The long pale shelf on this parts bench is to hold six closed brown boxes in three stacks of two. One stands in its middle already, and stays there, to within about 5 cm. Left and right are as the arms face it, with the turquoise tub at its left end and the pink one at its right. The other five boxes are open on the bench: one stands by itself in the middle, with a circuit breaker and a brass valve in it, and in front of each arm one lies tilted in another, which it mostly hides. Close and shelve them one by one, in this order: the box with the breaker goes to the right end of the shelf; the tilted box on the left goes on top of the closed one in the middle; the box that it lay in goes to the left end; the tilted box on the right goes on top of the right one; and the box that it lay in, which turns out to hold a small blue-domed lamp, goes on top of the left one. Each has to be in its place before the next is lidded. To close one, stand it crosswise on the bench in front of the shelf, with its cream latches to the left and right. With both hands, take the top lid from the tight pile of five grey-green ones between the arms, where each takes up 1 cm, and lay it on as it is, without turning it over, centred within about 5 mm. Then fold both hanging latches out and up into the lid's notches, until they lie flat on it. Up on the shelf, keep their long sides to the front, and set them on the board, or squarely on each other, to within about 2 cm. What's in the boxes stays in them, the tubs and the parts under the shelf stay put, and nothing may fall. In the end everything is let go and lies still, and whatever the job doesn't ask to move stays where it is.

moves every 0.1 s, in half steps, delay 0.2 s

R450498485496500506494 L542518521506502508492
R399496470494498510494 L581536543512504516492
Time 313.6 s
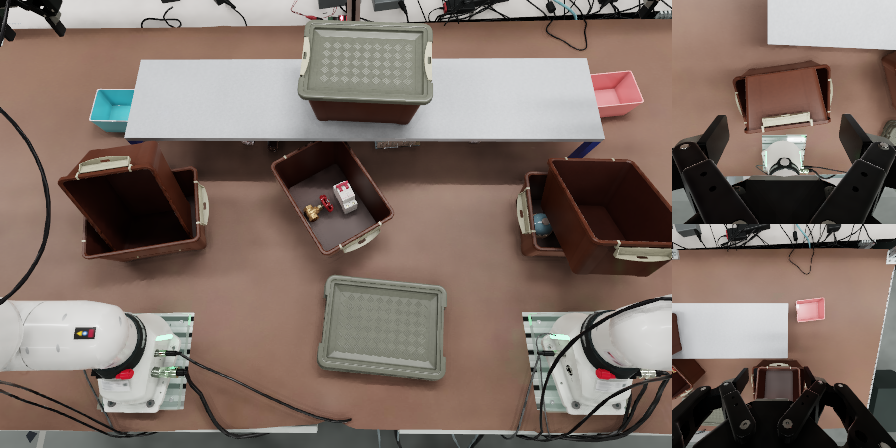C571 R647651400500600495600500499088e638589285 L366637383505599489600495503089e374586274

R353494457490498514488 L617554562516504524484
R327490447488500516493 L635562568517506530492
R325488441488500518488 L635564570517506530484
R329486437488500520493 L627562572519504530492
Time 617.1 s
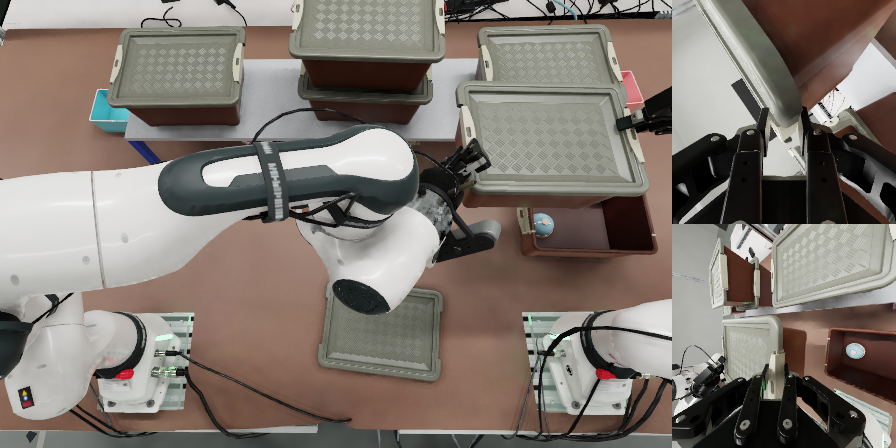C571 R618653344426568501568574501027e651594226 L552649335554538575442582500026e406592269

R578472523 L584502524504496506490
R579472533 L585502534502498506490
R581472543 L587502542502498506490
R575474553 L581506553502498504490
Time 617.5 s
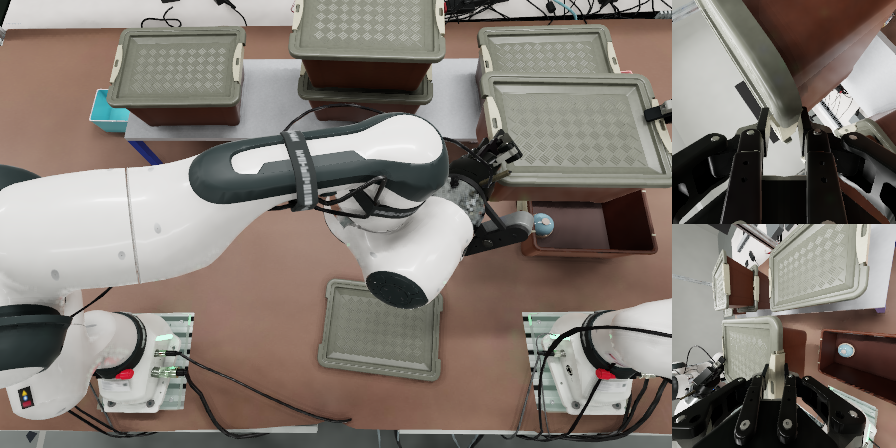C571 R628649346426567502567574501027e652593230 L562645336553538576442582500026e413596271

R569478563 L575510561502498504490
R559482573 L565514571502498506490
R551484581 L557516581502498506490
R538488593 L544520593
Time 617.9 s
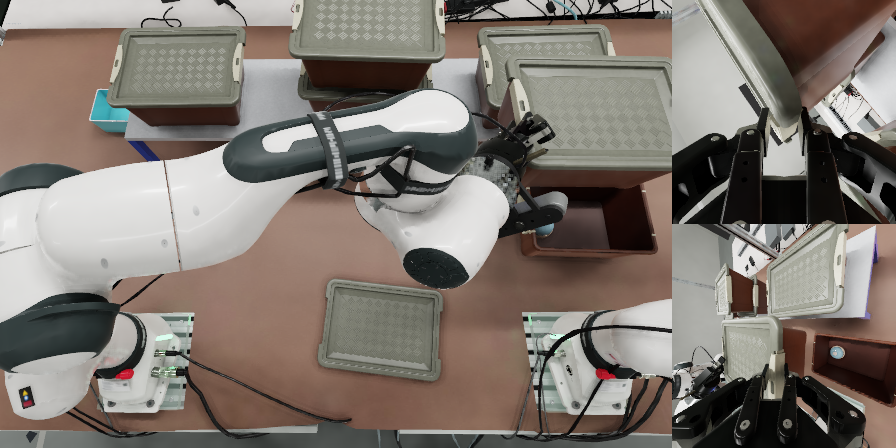C571 R638646352426568502568574501027e652590239 L572641342553537576442582500026e421602274

R528490603496498504490 L534524603
R518494608496498504490 L524528610
R512496610496498506490 L518530612
R510498586498498506490 L516530586
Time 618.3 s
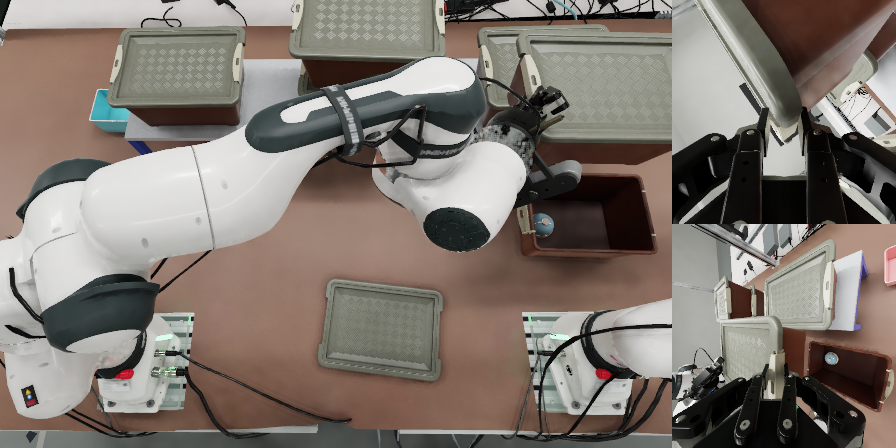C571 R642644364427569501569573500027e651587253 L577640354553537576442581500026e427608279

R510498584498498506490 L514532584
R510496586498498506490 L516532586
R509494570500498506490 L515530570
R509494578 L515532580
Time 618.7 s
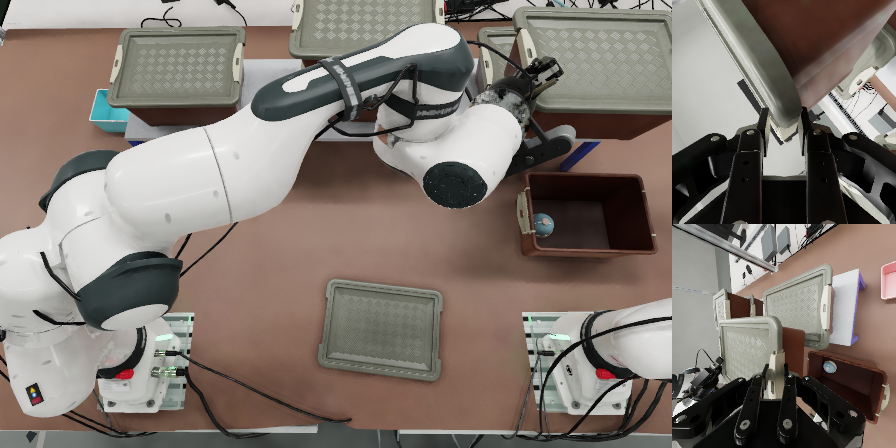C571 R643645378427569500569573500027e648587268 L577640367552537577442581500026e430613285

R508496586 L514536588
R509496572 L515536574
R509500576 L515540578
R511502572 L515542576
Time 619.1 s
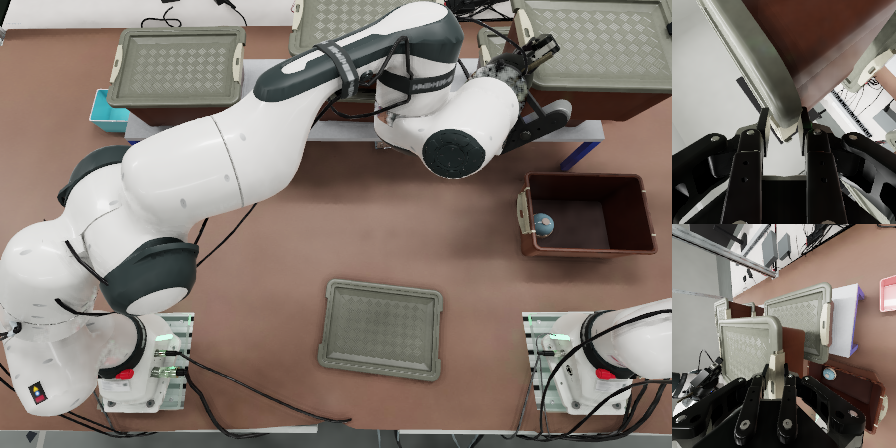C571 R643645388427569500569573500027e646589280 L577639378552537577441581501026e432617289

R511500558500498506490 L515540560
R511500554500498506490 L515538558
R509500548500498506490 L515538552
R509498544500500508490 L515538548
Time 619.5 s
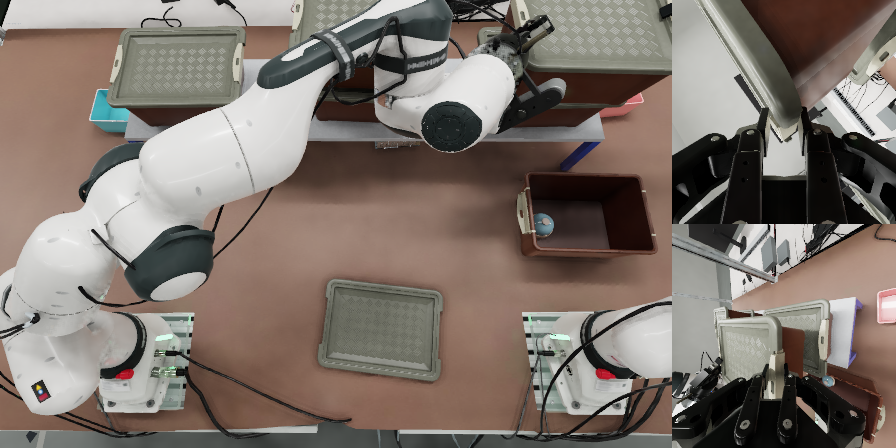C571 R643646398428569500569572500027e644592292 L577640388551537577441581501026e435624294

R507498534500500508490 L513536538
R507500530500498508490 L511540532
R506500526500498508490 L509540528
R504500526500498508490 L509542528
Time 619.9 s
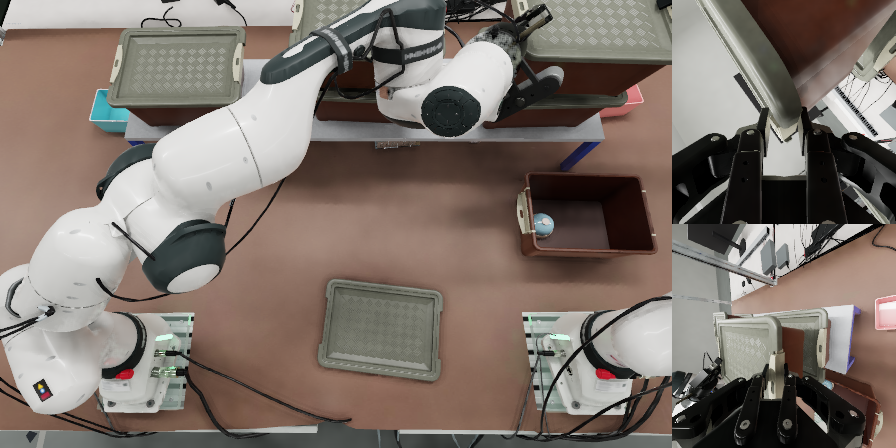C571 R644646403428569500569572500027e643594297 L578640392552537577441581501026e437629297

R504502526500498508490 L507542528
R504504526500498508490 L507546528
R502506526500498508490 L507548528
R502504520500500508490 L508546524
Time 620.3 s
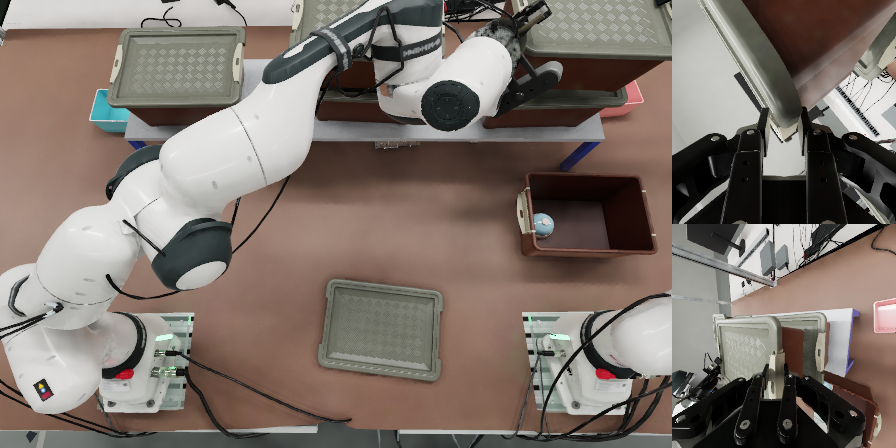C571 R644647406428569500569572500026e643596300 L578641395552536577441581501026e438632299

R502500514500500508490 L508542518
R500498510500500508490 L506540512
R500494508500498510490 L504538510
R498496508500498510490 L504538508
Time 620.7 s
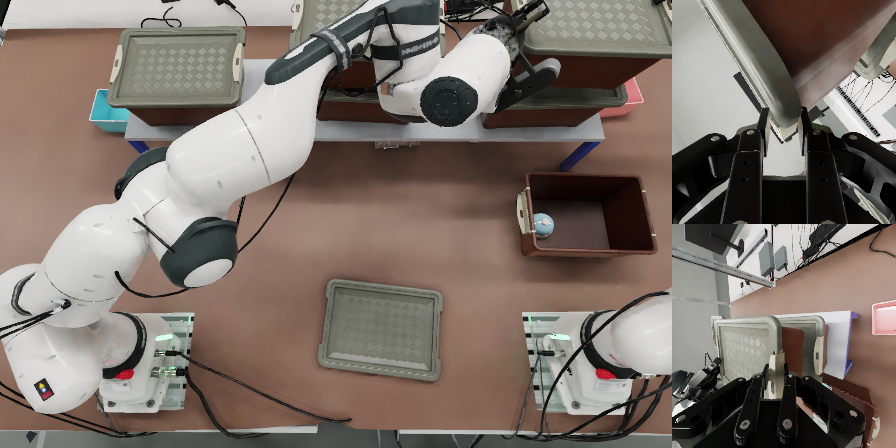C571 R644648407428570500570572500026e643597302 L579642397552536577441581501026e439635300

R498496508500498510490 L504538508
R498496506500498508490 L504538508
R498496504 L504530506
R496494502 L502520502
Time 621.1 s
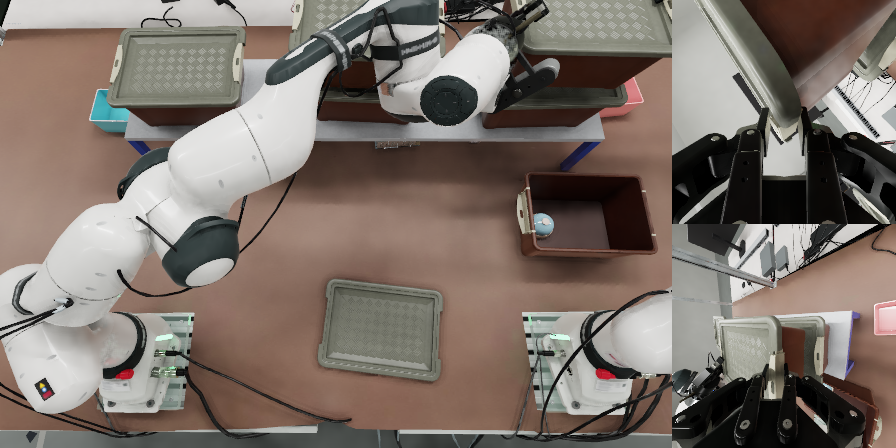C571 R645648408427568500568573499026e643598303 L579643398552537577441581501026e439637300

R494492500 L500508500
R492492498
R492494496 L498494498
R492496494 L498494496
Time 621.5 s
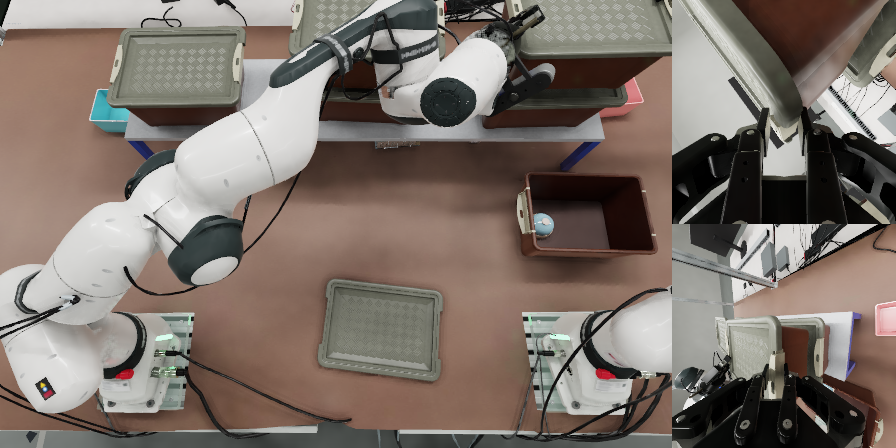C571 R645648409426567500567574499026e644599305 L579647399552538576440580501026e440639301

R492498494 L500496496
R492498494 L500496498
R492498494 L500496498
R492498494
R494500494
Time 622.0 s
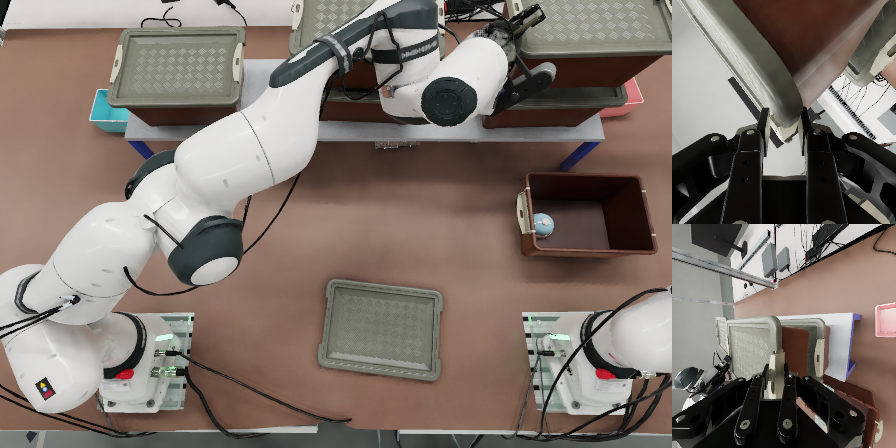C571 R645648409426567500567574500026e644599305 L579647399552539577440580500026e440639301

R494500494
R494506494 L500506498
R494514494 L500514498
R494522494 L500522498
R494528494 L500528498
R494534494 L500532498
R492536492 L500534498
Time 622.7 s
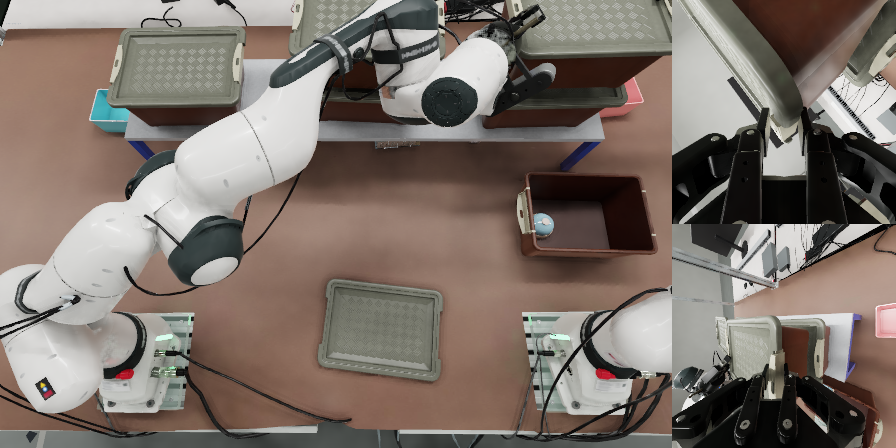C571 R645648409426567500567574500026e644600305 L579648399551539577440580500026e440639301

R492534492 L498534498
R492534492 L498534498
R492526492 L498526498
R492518492 L498518498
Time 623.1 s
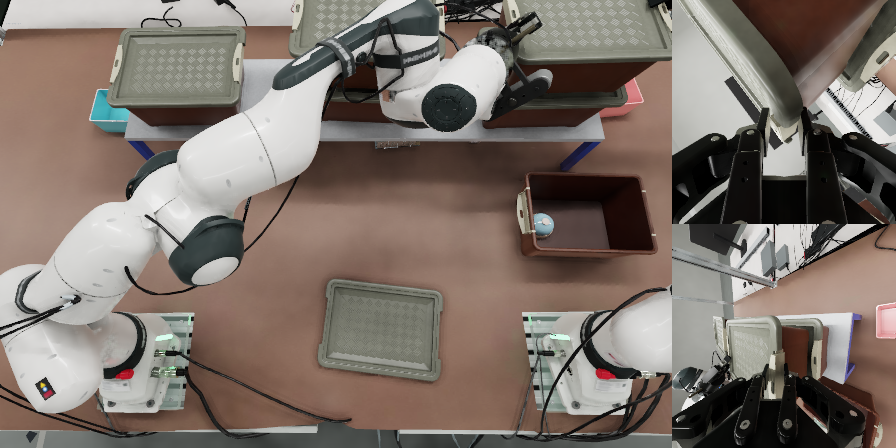C571 R645652409426567499567574500026e644600306 L579651399551539577439579500026e440640301

R492512492500500494490 L498512498
R492510492500500490490 L498510498
R492512490500500484490 L498510498
R492512490500500480490 L498510496
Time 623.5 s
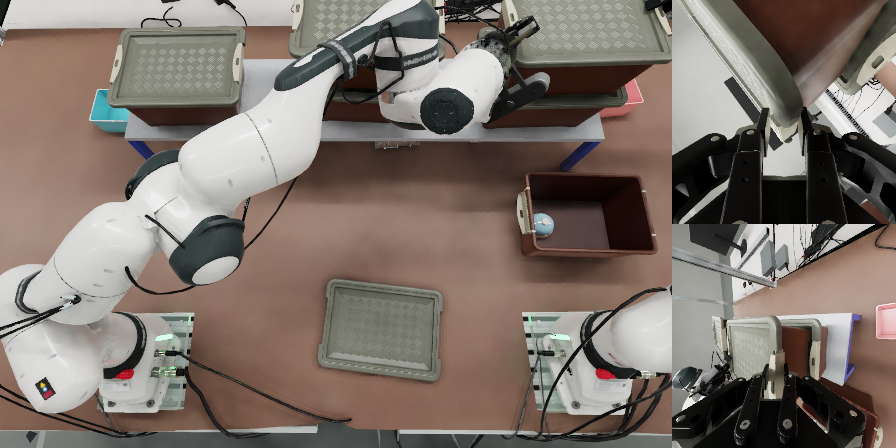C571 R645654410426567499567574500026e644600306 L579653399551539576439580500026e440640301

R492512488498502478490 L498508496
R492510486498502478490 L498508496
R492510484496504482529 L498506496500500498530
R492510484496504488529 L498508496500500498530
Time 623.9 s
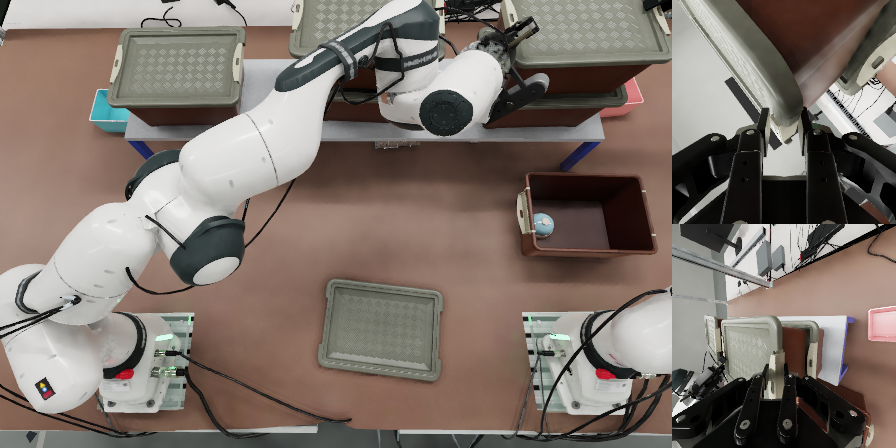C571 R645654410430572500572570502026e643599305 L579653399551539577440580500026e440640301

R494508482496504492529 L498506496500500498530
R500512482496506494522 L496508498500500500522
R514516484496508492509 L492506502502498502510
R522520484494510492500 L490500504
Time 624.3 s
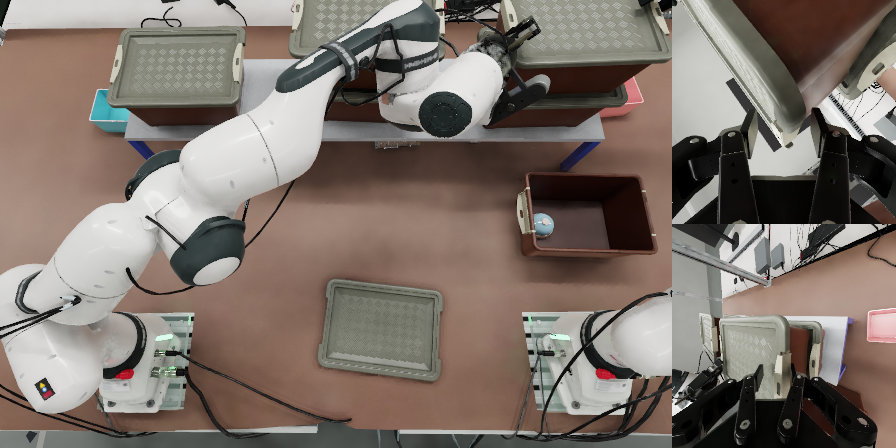C571 R642653410433574499574567504051e641598304 L580654398552538576441581500052e440640301

R522518488496508492500 L492496504
R516512492498506494500 L494494500
R508506498 L496494500
R504502500
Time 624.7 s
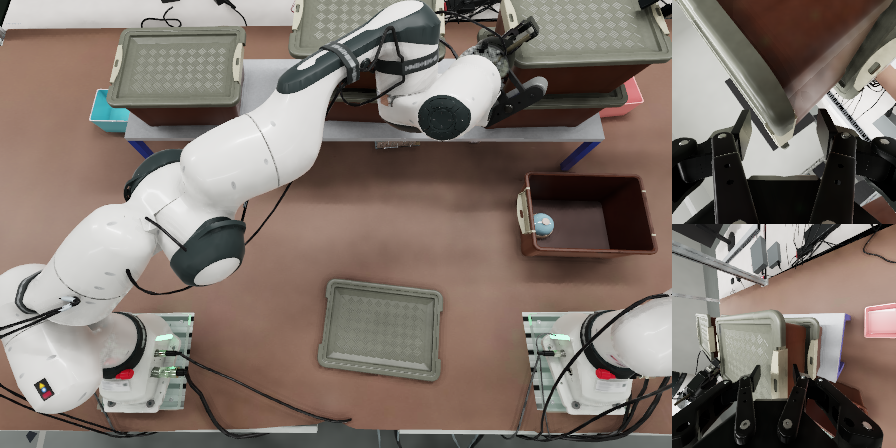C571 R643655409434575499575566502055e641597302 L580655398552538577441581500056e440639301

hold
hold
hold
hold
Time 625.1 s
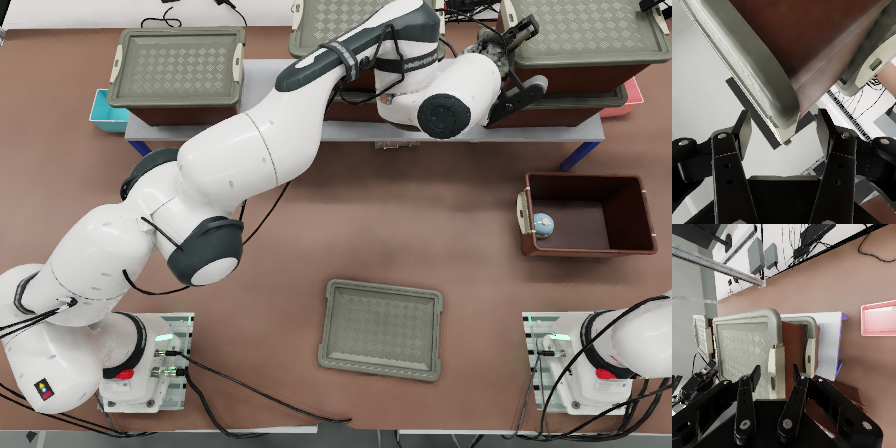C571 R644655408435576500576565500055e641596301 L579654398552538577440580500056e439638301

R512490502 L496498488
R520480502 L490494476
R536460503 L489490448
R548442503 L487486426
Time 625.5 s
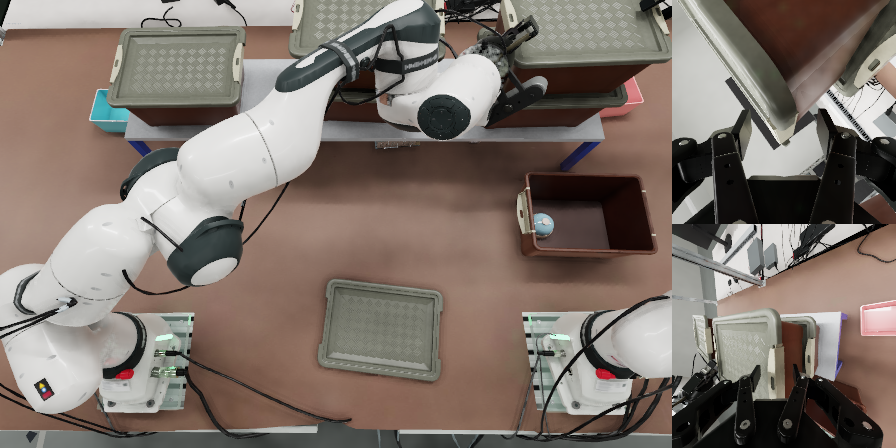C571 R645655408435576500576565500055e641596301 L579654398551538577441580500056e439636300

R564424503 L486480394
R574416509 L484476372
R556442515 L484482400
R532472521 L481492438
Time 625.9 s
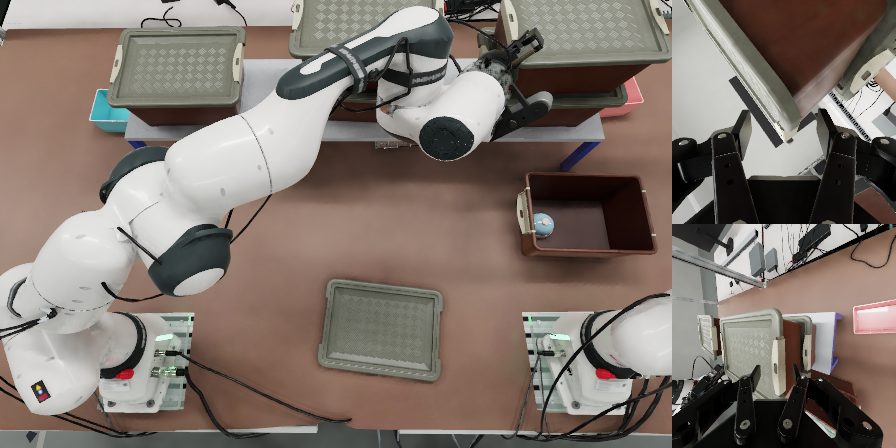C571 R651646406435576501576565500055e643597301 L579652388552537577441581501056e437628295

R510498524 L480500478
R496508522496496504500 L486508500
R494506520498496504500 L494508504
R496500516498498506500 L500506500
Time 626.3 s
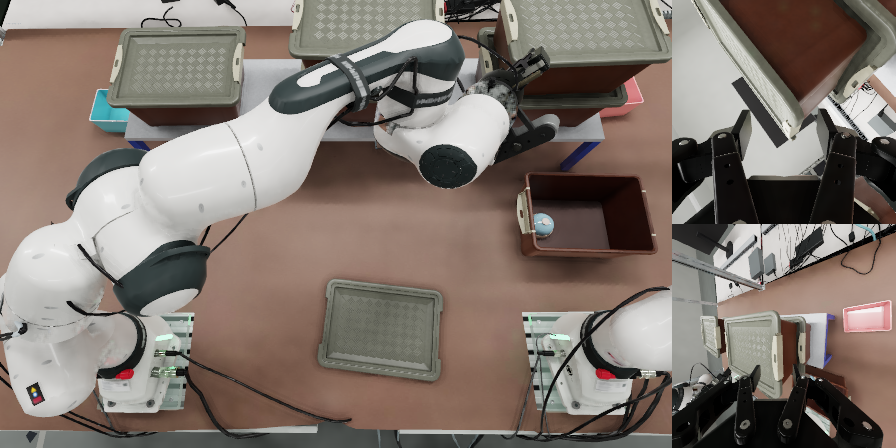C571 R657641406437577501577563500055e646599304 L577649377552537577441581500056e434619289

R500498512 L504500496
R502496508 L504498496
R502496504 L504496496
R498494502 L504496496
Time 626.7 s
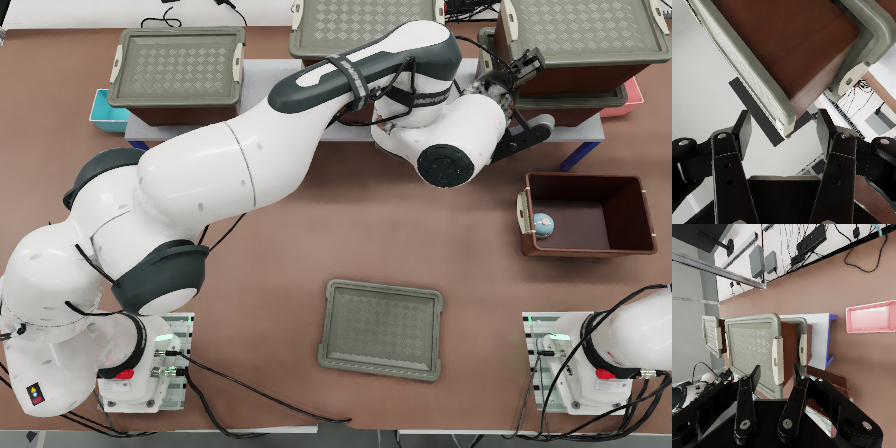C571 R656642408435576499576565500055e647601307 L576651378551538577440580500056e434618289

R496496500 L504496496
R496496498 L504496496
L504498498
L504498498
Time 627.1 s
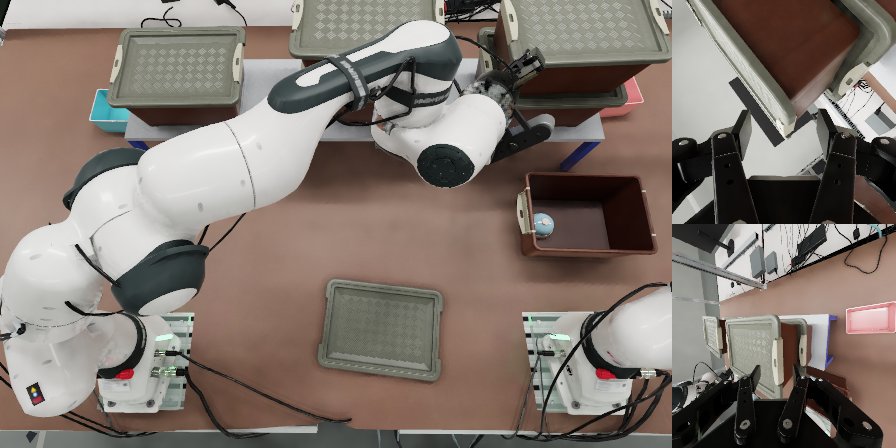C571 R656641409435576499576565500055e647602308 L576650378551538577440580500056e434618289

hold
hold
R529514453496500474500 L521508450480506498494
R558526407493498446500 L540518399462510495494
R580536365489498424492 L549528361448514495489
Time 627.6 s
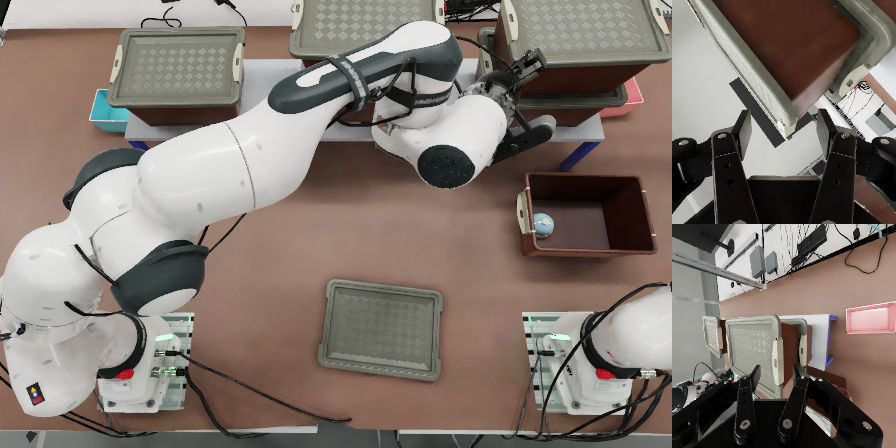C571 R657641408436577499577564500055e647601306 L577650377552538577441580500056e434618288

R577532343491494420492 L543532351444514497494
R563536333493494424488 L500544380450504505490
R555546331493492430495 L462554411456496513495
R519562340495492444492 L421562443462488519500
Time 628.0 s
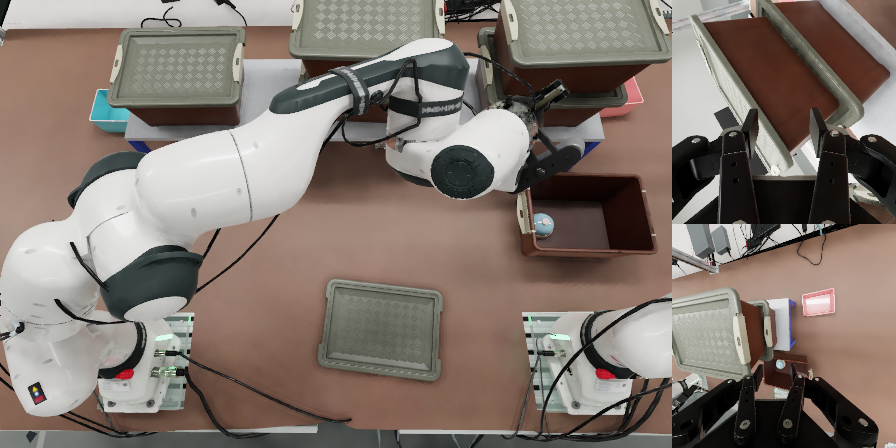C571 R672645393472596492596528495048e643593293 L586653357558552562444581484045e433617287

R487568352497490456500 L397566456466482523500
R456574363497490466500 L364570478471476529500
R442574371499490472500 L340572489475472534500
R420576383500490480500 L320574501479466538500
